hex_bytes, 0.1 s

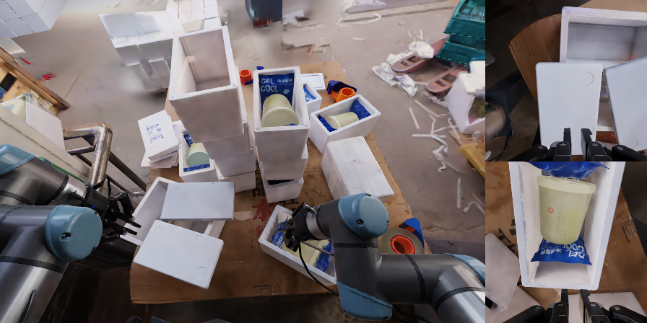R 47 671 188, -38 90 19, -45 0 -89, 16. L -363 563 172, 28 96 -9, 30 1 96, 15. Camera 919, -10 84 54, 99 12 0

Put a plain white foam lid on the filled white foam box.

7108F68417DD8B37C2D4E88C80188981488B801D54
